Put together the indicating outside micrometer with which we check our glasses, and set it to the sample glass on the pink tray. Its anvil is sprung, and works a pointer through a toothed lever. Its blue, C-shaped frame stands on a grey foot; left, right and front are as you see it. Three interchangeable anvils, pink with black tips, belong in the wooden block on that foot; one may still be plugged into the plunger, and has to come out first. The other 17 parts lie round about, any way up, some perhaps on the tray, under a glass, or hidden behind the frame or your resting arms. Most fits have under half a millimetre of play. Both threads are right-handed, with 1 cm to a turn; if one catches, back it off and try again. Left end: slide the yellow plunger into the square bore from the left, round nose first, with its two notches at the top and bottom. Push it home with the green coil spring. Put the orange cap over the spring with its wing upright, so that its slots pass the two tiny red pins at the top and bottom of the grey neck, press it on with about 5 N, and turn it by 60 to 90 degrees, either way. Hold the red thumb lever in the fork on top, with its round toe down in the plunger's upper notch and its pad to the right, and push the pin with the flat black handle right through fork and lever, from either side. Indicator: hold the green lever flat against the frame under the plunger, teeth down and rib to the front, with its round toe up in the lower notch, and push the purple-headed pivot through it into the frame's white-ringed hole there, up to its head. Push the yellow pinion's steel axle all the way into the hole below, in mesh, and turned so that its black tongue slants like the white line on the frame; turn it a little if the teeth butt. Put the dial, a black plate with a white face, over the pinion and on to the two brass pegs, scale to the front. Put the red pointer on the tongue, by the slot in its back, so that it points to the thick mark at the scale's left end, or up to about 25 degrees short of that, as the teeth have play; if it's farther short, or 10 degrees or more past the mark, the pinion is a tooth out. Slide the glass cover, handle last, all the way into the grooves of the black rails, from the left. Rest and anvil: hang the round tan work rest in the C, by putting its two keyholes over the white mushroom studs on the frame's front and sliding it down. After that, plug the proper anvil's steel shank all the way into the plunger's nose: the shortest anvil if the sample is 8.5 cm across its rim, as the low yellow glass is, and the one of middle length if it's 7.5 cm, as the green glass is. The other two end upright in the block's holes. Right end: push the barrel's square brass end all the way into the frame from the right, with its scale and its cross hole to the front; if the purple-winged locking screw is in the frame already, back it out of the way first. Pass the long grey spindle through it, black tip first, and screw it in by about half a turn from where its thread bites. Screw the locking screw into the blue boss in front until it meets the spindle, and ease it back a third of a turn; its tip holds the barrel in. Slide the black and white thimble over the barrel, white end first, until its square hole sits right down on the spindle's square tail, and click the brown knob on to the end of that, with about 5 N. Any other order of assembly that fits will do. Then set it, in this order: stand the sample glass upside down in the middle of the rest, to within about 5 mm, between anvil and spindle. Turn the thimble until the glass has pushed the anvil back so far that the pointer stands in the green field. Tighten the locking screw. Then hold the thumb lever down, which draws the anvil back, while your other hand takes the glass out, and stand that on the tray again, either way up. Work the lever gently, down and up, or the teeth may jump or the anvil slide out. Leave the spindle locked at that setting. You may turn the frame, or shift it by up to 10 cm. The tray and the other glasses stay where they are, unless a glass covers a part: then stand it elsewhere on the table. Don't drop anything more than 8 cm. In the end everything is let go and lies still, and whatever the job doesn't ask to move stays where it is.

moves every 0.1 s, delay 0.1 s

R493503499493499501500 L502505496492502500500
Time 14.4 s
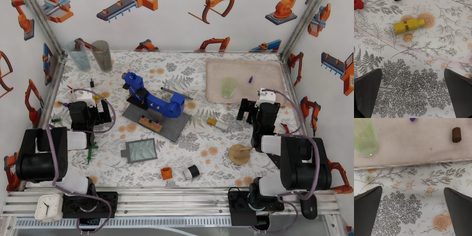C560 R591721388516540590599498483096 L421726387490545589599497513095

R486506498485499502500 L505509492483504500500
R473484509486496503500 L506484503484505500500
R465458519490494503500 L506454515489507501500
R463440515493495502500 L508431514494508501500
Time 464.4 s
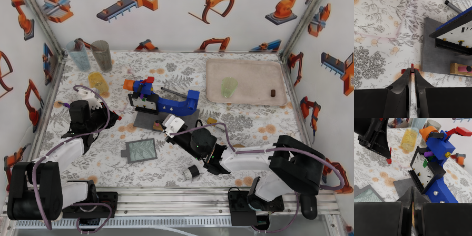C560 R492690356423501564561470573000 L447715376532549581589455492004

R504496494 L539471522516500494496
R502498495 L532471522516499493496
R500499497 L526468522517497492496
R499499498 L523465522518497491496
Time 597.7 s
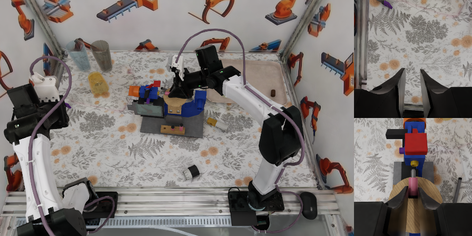C560 R500687383413548509511501599013 L412682354494571570600499510022

R501502499
R501502499
R501502499
R501502499
R501502499
R500502500
R500503502501501500490
R499504502
R498505503
R497505502
R495505501
R495506500
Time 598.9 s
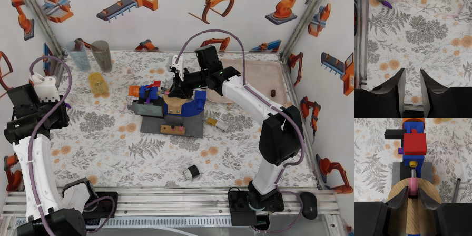C560 R500687383412547510511500599013 L412682354494571570600499510022

R497506500
R498506501
R498506500
R498506500
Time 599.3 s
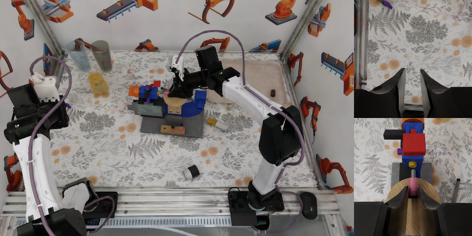C560 R500687383412547510511499599013 L412682354494571570600499510022

R498505500
R498504500
R498503500
R498503500
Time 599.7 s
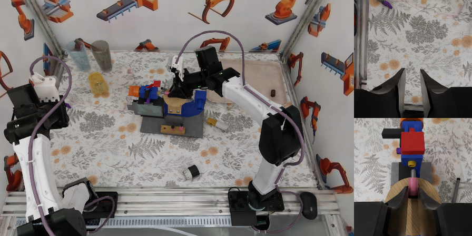C560 R500688384412547511512500599013 L412682354494571570600499510022

R498503499
R499503500
R499503500
hold
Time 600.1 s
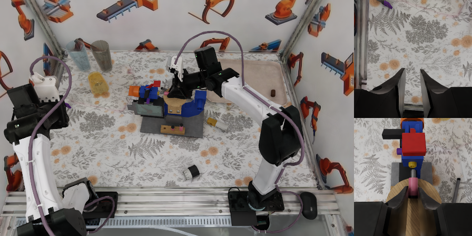C560 R499688383413547511512499599013 L412682354494571570600499510022

hold
hold
hold
hold
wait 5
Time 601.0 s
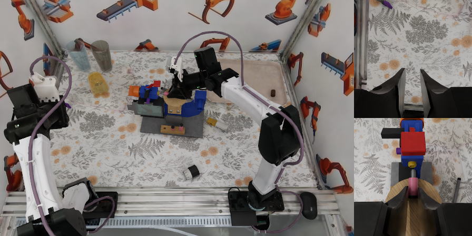C560 R499689384413548511512500599013 L412682354494571570600499510022

hold
R500499500499500500490
hold
R499499499
R499497499
R498497499
R497496500
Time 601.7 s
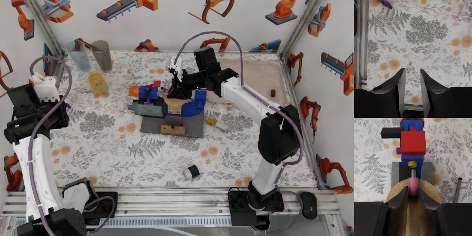C560 R499689383413548511512500599013 L412682354494571570600499510022

R496496501
R495496501
R494496502
R494496503
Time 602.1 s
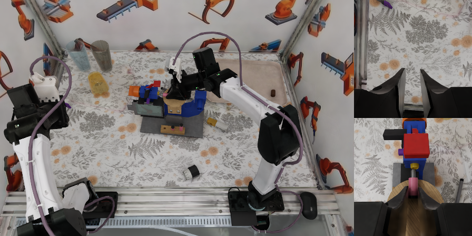C560 R498689383413548510512501599013 L412682354494571570600499510022

R495496503
R495496503
R495496503
R495496503
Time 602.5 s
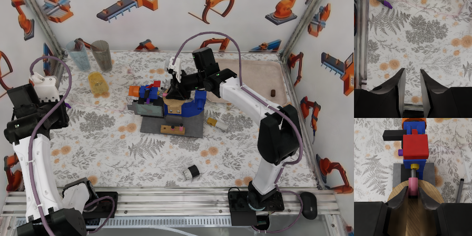C560 R498689383413548510512502599013 L412682354494571570600499510022

R495496503
R495495502
R496495501
R497495501
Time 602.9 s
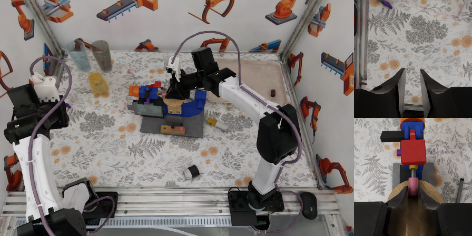C560 R497689383413549510513502599013 L412682354494571570600499510022

R498495500
R498495500
R498496500
R498496500
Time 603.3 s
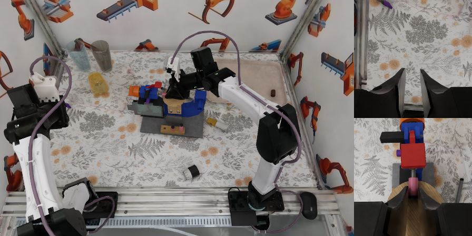C560 R497689383414549511513502599013 L412682354494571570600499510022

R498496500
R498496500
R498496500
R498496500
R498496500
R499496500
R499496500
R499497501
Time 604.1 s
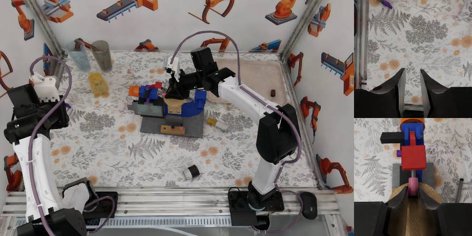C560 R497689383414549511513502599013 L412682354494571570600499510022

R499497500
R499497500
R499497500
R499497500
R499497500
R499497500
R499497500
R499497500
R499497500
R499498500
hold
R502500500
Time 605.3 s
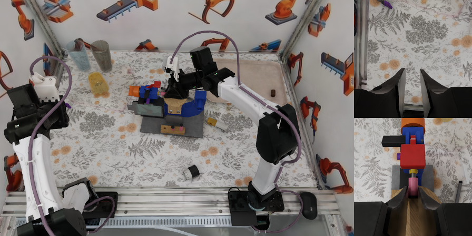C560 R496688383413548511512501599013 L412682354494571570600499510022

R502500500
hold
R501500501
R500500501
R498500501
R497500501
R496500502
R495500501
R494500501
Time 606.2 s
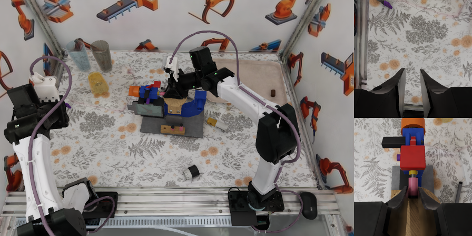C560 R495688383413548510512500599013 L412682354494571570600499510022

R495500500
R496500500
R497500500
R498500500
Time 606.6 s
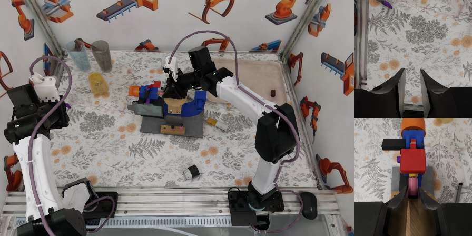C560 R495688384413548510512500599013 L412682354494571570600499510022

R498500500
hold
hold
hold
hold
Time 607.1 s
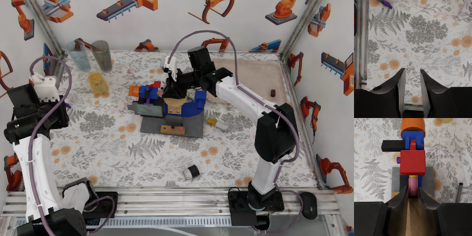C560 R494688384413548511513501599013 L412682354494571570600499510022

hold
R500500500
R501500500500500500514
R501500500500500500513
R501500500500500499511
R506509499498501497500
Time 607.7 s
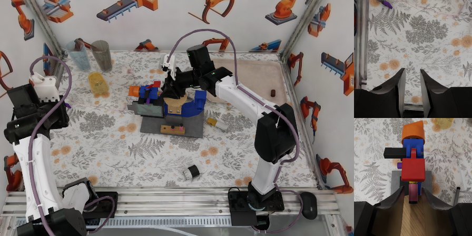C560 R492685384411545511511498599025 L412682354494571570600499510022

R510514499496502496500
R510515499496502496500
R510515498496502496500
R509514497496502496500
R508513497496502496500
R507509499497502497500
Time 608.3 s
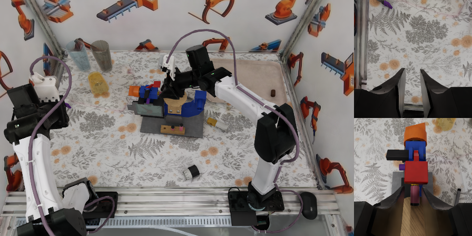C560 R492686383412546510510499599026 L412682354494571570600499510022

R505505502
R504503502
R502501502
hold
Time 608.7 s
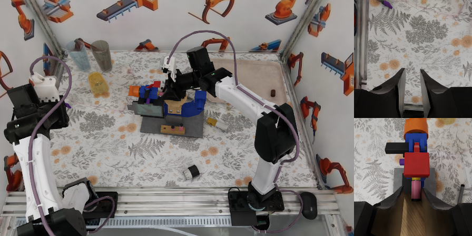C560 R494688383413548510512501599026 L412682354494571570600499510022

hold
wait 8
R502497499500499500500
R504496497
R508491495498498499500
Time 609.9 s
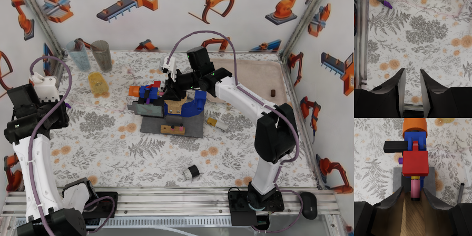C560 R494689383413549510512502599026 L412682354494571570600499510022

R512485493498498499500
R521474490499499499500
R529464486500500500500
R535458482502501501500
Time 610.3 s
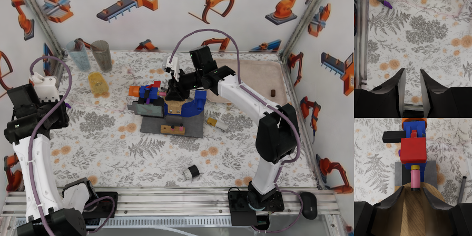C560 R499688382415552510514505599026 L412682354494571570600499510022

R536457480504501502500
R535463477504501502500
R536477474503502501540
R537490472501503500540
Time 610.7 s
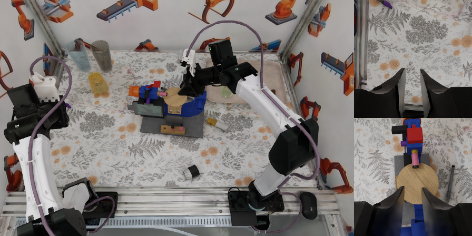C560 R511675379416550518520499598033 L412682354494571570600499510022

R539494473501503500540
R529494480501502500524
R529500483502503501517
R530507483502504501505
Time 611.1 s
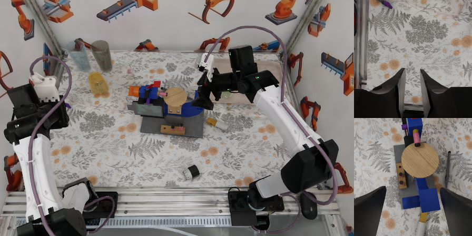C560 R524673373418551526528496596088 L412682354494571570600499510022

R536513482501505500500
R527505487503503501500
R525508489504503501500
R525516488503504501500
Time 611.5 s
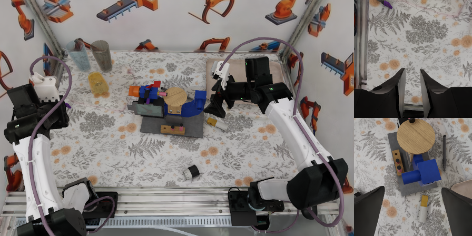C560 R535677370421552533536495593088 L412682354494571570600499510022

R529523489504505501500
R518511495505503501500
R515511499507502501500
R514515501508502501500
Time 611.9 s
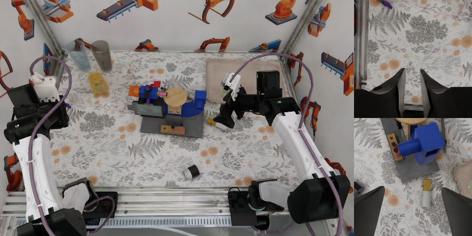C560 R545685366426554539544496590088 L412682354494571570600499510022

R521526499507503501500
R515518500506502501500
R512517506507500502500
R510520510508499502500
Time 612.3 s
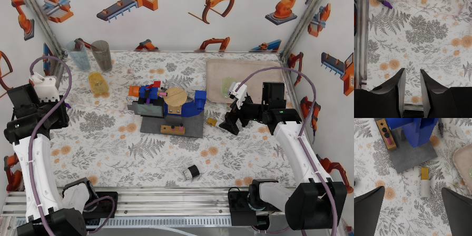C560 R553695364430555544551495586088 L412682354494571570600499510022

R512528511507500502500
R508522510507499501500
R505524513506497502500
R504527516506496502500
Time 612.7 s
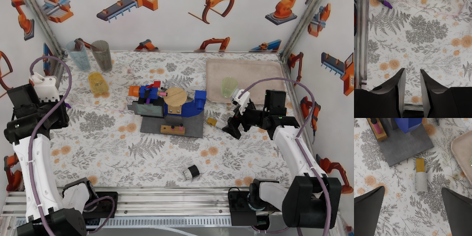C560 R558704366432555548554494584088 L412682354494571570600499510022

R505534516505497502500
R503527513505497502500
R502520511507496502500
R501515510508496502500
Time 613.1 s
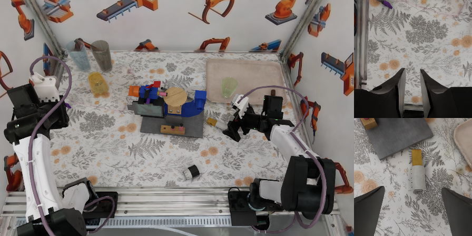C560 R561717368433556548555494583088 L412682354494571570600499510022

R500516507506496502500
R498515504505496503500
R498511504505496503500
R498509503504496503500
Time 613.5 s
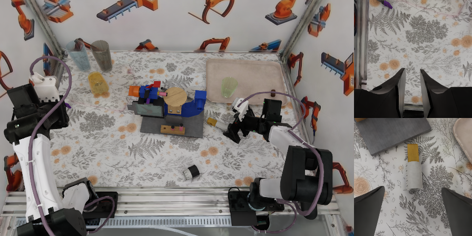C560 R562723369433555549555493583088 L412682354494571570600499510022

R497507503504496503500
R497507502503496503500
R496507501503496503500
R496508501503496503500
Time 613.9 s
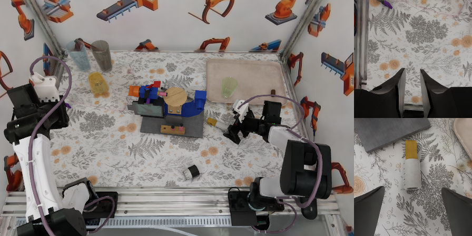C560 R563725370432555549555492583088 L412682354494571570600499510022

R496506500503496503500
R496503500502497503500
R495500500502497502500
R495500500502497503500
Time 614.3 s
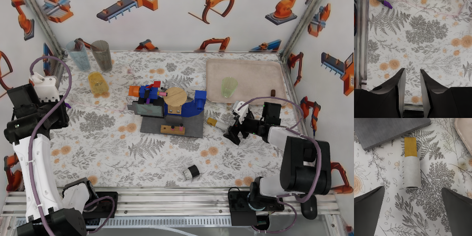C560 R563727370432554550554492583088 L412682354494571570600499510022

R495500499502497503500
R495500499501497503500
R495500498501497502500
R497500499
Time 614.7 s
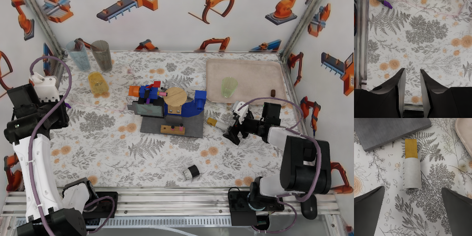C560 R563727370431553549553491584088 L412682354494571570600499510022

R498500500
hold
hold
hold
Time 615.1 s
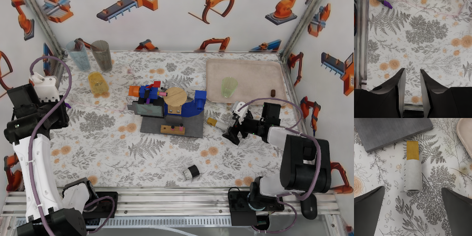C560 R562727370430552549552491585088 L412682354494571570600499510022

hold
R500500506502501500460
R499500512505502499460
R496505514505503499476
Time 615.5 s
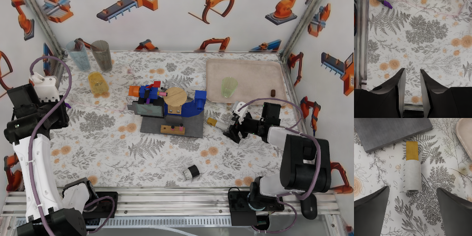C560 R562727371430551549552490585061 L412682354494571570600499510022

R493508514504503500500
R492511509501502500500
R493511506499502499500
R495509504498502499500
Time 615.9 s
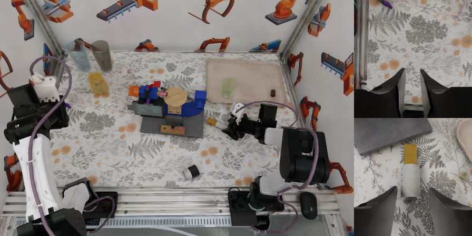C560 R560730373429549550552488585048 L412682354494571570600499510022

R496508504498502499500
R496508505498502498500
R496509505497501498500
R495509505497501498500
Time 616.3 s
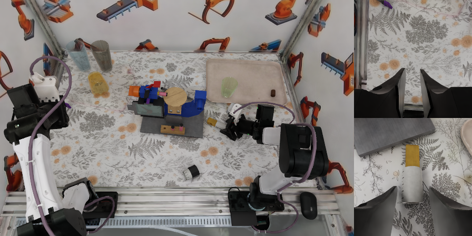C560 R558733373428549549551489586048 L412682354494571570600499510022

R496508506497501498500
R498503508499502498500
R500500509500503498500
R501499508500503498500
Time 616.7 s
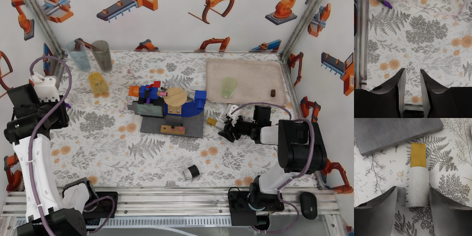C560 R557735372427550546549492587048 L412682354494571570600499510022

R501499508499503498500
R501499507499503498500
R501499507499503498500
R501499507
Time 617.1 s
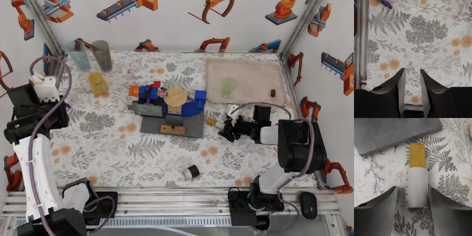C560 R557735373427551547550492586048 L412682354494571570600499510022

R501499506
R501499504
R501499502
hold
